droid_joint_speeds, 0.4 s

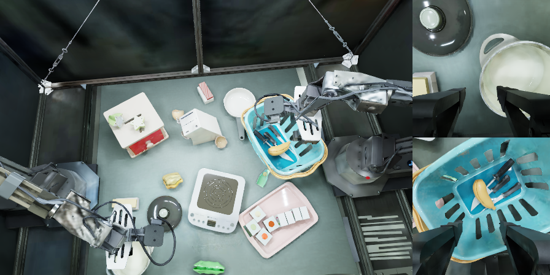R joints -22 -24 32 2 77 -14, 78 -244 183, -2 8 -100, 99 -12 -3, 44. L joints -35 -8 40 0 57 -30, -153 251 82, 0 -1 -100, -100 9 0, 37. Camera -202 22 878, 38 -2 -93, -9 -100 -2

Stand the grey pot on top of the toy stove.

[0.05, 0.02, -0.11, -0.08, 0.17, 0.41, 0.29, 0.00, 0.00, 0.00, 0.00, 0.00, 0.00, 0.44]
